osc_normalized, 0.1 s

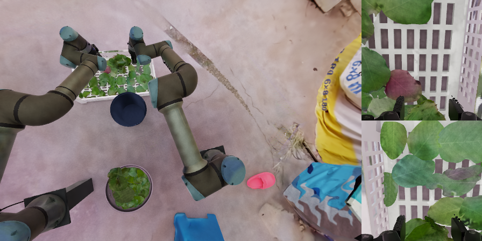R 833 -91 101, 9 19 -98, -99 8 -8, 55. L 850 130 106, 6 -20 -98, 100 -6 8, 55. Camera 197 -120 1195, 9 -20 -98, -23 -96 17

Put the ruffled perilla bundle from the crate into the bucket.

[0.002, 0.001, -0.037, 0.000, 0.000, 0.000, -0.25, -0.002, -0.004, -0.037, 0.000, 0.000, 0.000, -0.26]
